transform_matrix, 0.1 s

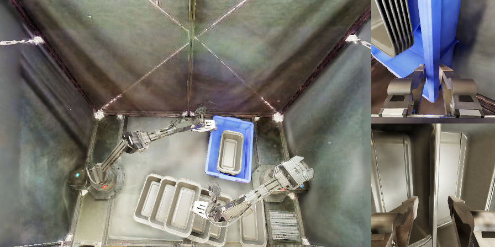R -161 -37 153, 13 50 -86, 20 83 51, 42. L 305 -148 77, 24 -63 -74, 17 77 -61, 16. Camera -237 15 1239, 44 0 -90, 2 -100 1
right matrix: -0.971 0.199 0.129 -0.161 0.237 0.834 0.498 -0.037 -0.009 0.514 -0.858 0.153; gripper: 0.042
left matrix: -0.957 0.165 0.239 0.305 -0.025 0.773 -0.634 -0.148 -0.289 -0.613 -0.735 0.077; gripper: 0.016

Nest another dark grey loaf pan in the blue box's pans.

right matrix: -0.970 0.202 0.139 -0.158 0.245 0.828 0.504 -0.033 -0.013 0.523 -0.852 0.153
left matrix: -0.958 0.162 0.237 0.307 -0.024 0.777 -0.629 -0.145 -0.286 -0.608 -0.741 0.077; gripper: 0.000
